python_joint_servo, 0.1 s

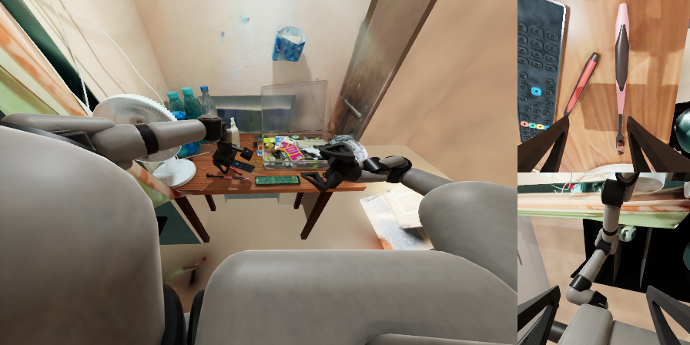R joints -4 74 -10 -125 134 66 -39, 362 -86 205, -4 95 30, -1 30 -95, 89. L joints -62 48 -64 -98 -14 28 -78, 530 197 41, 1 5 -100, -98 20 1, 59. Torso joints 560. Base. Camera 64 62 461, 72 0 -70, 0 -100 0
right.servo_j([-0.072, 1.294, -0.174, -2.182, 2.337, 1.153, -0.682])
right.gripper.move(0.089)
left.servo_j([-1.090, 0.845, -1.111, -1.715, -0.247, 0.492, -1.358])
left.gripper.move(0.059)
torso.move(0.560)
base.move(0.000, 0.000, 0.000)

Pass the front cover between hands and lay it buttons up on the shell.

left.servo_j([-1.094, 0.758, -1.045, -1.524, -0.349, 0.282, -1.403])
left.gripper.move(0.061)
